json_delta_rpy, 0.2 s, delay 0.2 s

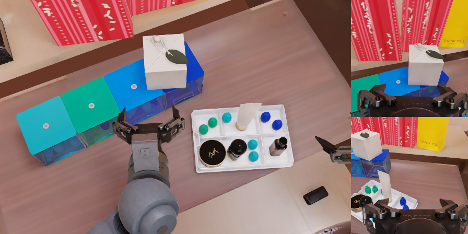R 300 -331 210, 78 23 -58, 28 -96 0, 103. L 454 56 236, 81 -20 -55, -23 -97 0, 103. Camera 114 98 1044, 34 -11 -93, -29 -96 0

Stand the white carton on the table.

{"left": {"position": {"x": 11.3, "y": -15.9, "z": -2.8}, "rotation": {"roll": -0.4, "pitch": 0.1, "yaw": 0.5}}}
